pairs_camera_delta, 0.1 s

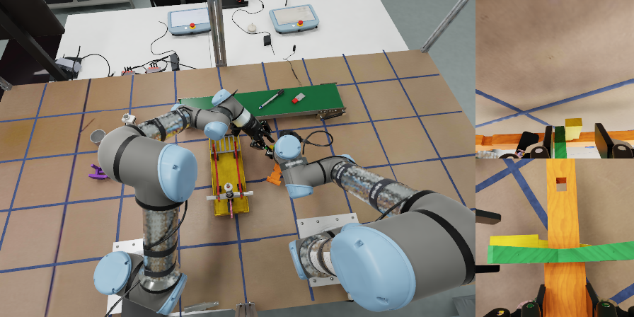R 189 13 1039, 13 17 98, 91 36 -19, 38. L 144 -60 1063, 66 55 50, 40 -83 38, 43. Camera 1019, -2 -42 -91

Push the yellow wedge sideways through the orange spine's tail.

R: position x=+0 y=+0 z=+0 grip=-38 | L: position x=-4 y=-3 z=-3 rotation rx=+0.1 ry=+0.0 rz=+0.0 grip=+1
